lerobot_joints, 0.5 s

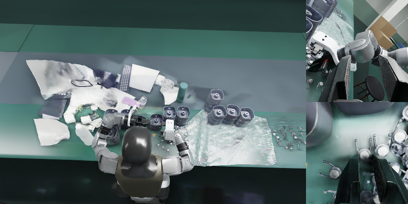R joints -23 -31 11 -13 99 63 -74, 273 -147 14, 45 -2 -89, -5 -100 0, 15. L joints -48 37 -11 -4 -74 68 -45, 246 -23 217, -10 -99 -6, -77 4 64, 32. Camera -197 -50 1141, 53 0 -85, 3 -100 2
{"right_j1.pos": -23.4, "right_j2.pos": -31.0, "right_j3.pos": 10.7, "right_j4.pos": -13.2, "right_j5.pos": 99.2, "right_j6.pos": 63.0, "right_j7.pos": -74.3, "right_grip.pos": 19, "left_j1.pos": -48.4, "left_j2.pos": 36.7, "left_j3.pos": -11.2, "left_j4.pos": -4.3, "left_j5.pos": -73.7, "left_j6.pos": 68.1, "left_j7.pos": -45.1, "left_grip.pos": 39}

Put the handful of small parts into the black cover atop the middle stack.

{"right_j1.pos": -20.2, "right_j2.pos": -49.6, "right_j3.pos": -1.2, "right_j4.pos": -17.9, "right_j5.pos": 112.2, "right_j6.pos": 70.2, "right_j7.pos": -46.9, "right_grip.pos": 0, "left_j1.pos": -48.4, "left_j2.pos": 36.7, "left_j3.pos": -11.2, "left_j4.pos": -4.3, "left_j5.pos": -73.7, "left_j6.pos": 68.1, "left_j7.pos": -45.1, "left_grip.pos": 37}
